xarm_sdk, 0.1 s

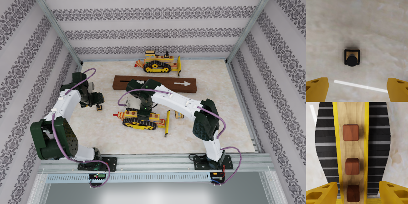R 237 58 129, 3 17 -99, 99 -14 0, 46. L 322 346 109, 31 1 -95, 23 -97 6, 65. Camera -102 2 848, 49 1 -87, -1 -100 -1
right.set_servo_cartesian([237.4, 57.6, 129.2, 179.7, -9.6, 82.1])
right.set_gripper_position(418)
left.set_servo_cartesian([322.1, 346.2, 108.6, 176.3, -17.5, 14.2])
left.set_gripper_position(590)

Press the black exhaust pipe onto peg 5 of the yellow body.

right.set_servo_cartesian([233.4, 49.2, 144.3, 179.8, -7.8, 82.0])
right.set_gripper_position(421)
left.set_servo_cartesian([318.9, 354.2, 73.4, 179.7, -15.1, 10.8])
left.set_gripper_position(598)
